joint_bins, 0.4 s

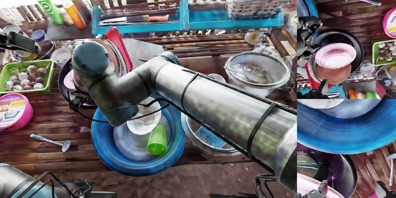R joints 131 -76 105 -141 -79 -22, 361 251 195, 16 39 -91, -91 41 1, 87. L joints 71 -126 113 -103 -82 -15, 377 359 415, 46 0 -89, 2 100 1, 88. Camera 66 -17 768, 46 6 -89, 8 -100 -3

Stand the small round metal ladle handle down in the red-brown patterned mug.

160 147 126 109 124 135 254 128 128 128 128 128 128 255
